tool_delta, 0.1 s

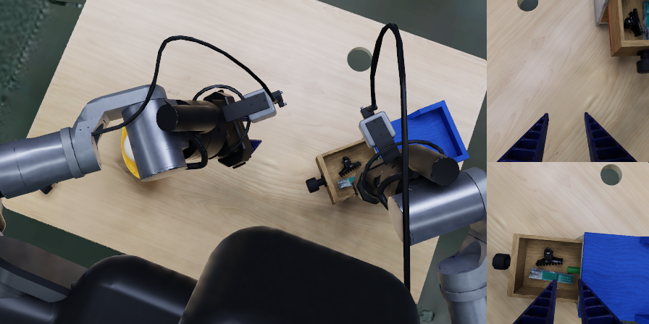R 220 1065 173, -14 91 39, 90 -5 44, 25. L 17 1094 234, 54 82 19, 34 0 -94, 41. Camera 1226, 0 99 16, 100 0 0

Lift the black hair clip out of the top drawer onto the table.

R507476509502497497501 L500500500500500500501
